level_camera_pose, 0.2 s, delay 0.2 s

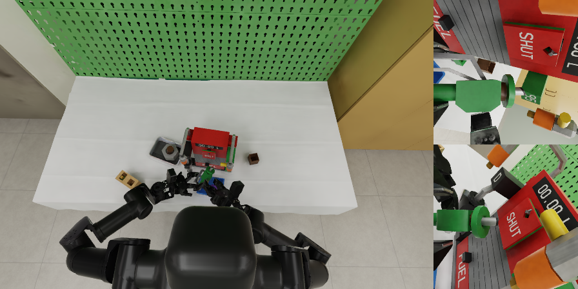R -14 1022 273, -50 37 78, 79 57 23, 50. L -66 1079 301, 89 27 38, 44 -26 -86, 56. Camera 1249, 2 91 42, 100 -2 0
R497755318450537578579557523050 L483770325589527538544474414056

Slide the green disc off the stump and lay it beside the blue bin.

R495757321450536579578557524049 L484770325589527538544474414016
